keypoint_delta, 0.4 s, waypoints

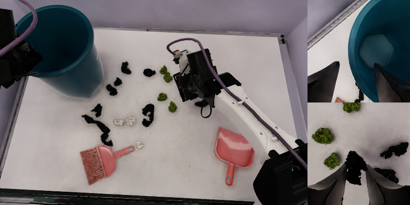R 122 684 286, -23 87 44, 89 1 45, 31. L -356 465 273, -53 63 56, 68 -7 73, 60. Camera 763, 0 94 34, 100 -1 0

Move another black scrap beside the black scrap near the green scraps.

R330504503518486541516485520 L500500500496501496503500503
